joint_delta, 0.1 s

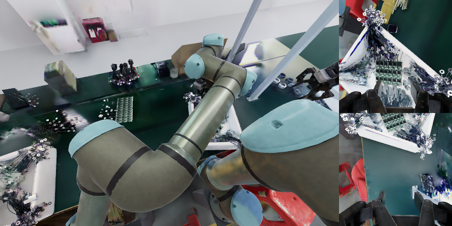R joints 15 -90 90 -95 -78 22, 317 -696 339, 23 -2 -97, 97 -9 23, 58. L joints 33 -50 49 -86 -104 14, 470 -337 233, -23 -8 -97, 91 34 -24, 57. Camera 151 -2 779, 49 -18 -85, -33 -94 0

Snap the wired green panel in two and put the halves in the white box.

R500500500500500500501 L504496486520502505499
